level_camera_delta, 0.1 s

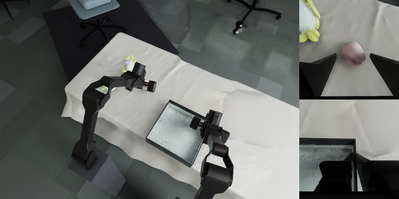R 314 955 397, 29 82 50, 87 -1 -49, 3. L -34 958 678, 28 81 51, 93 -10 -35, 85. Camera 996, 0 86 51, 100 0 0

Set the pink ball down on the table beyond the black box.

R500500500500500500497 L503507504500500499501
